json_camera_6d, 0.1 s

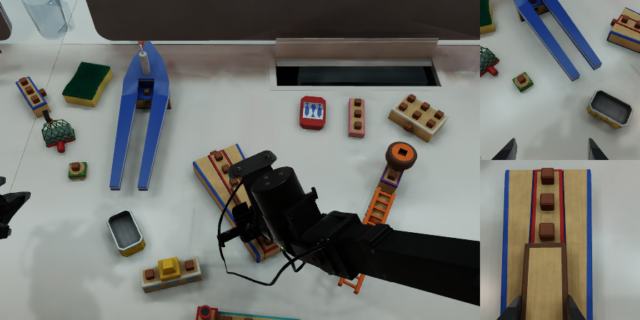R 20 78 753, -32 -13 94, 89 -38 26, 31. L -321 42 618, 39 -17 90, 86 41 -30, 47. Camera 719, 0 -57 -82
{"right": {"position": [0.020, 0.078, 0.753], "rotation": [-0.324, -0.916, -0.236, 0.888, -0.381, 0.257], "gripper": 0.031}, "left": {"position": [-0.321, 0.042, 0.618], "rotation": [0.316, -0.897, -0.308, 0.864, 0.406, -0.298], "gripper": 0.047}}

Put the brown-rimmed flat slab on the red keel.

{"right": {"position": [0.029, 0.104, 0.766], "rotation": [-0.373, -0.917, -0.142, 0.880, -0.398, 0.258], "gripper": 0.000}, "left": {"position": [-0.321, 0.042, 0.618], "rotation": [0.316, -0.897, -0.308, 0.864, 0.406, -0.297], "gripper": 0.047}}
